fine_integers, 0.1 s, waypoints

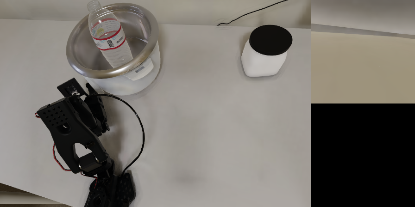R 227 158 43, 83 55 -8, -55 83 -10, 98. Camera -8 -183 473, 43 24 -87, 19 -97 -17
22672,15753,4296,-5578,15697,3667,9768

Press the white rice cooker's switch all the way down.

21428,15802,3742,-5894,16367,3624,9878
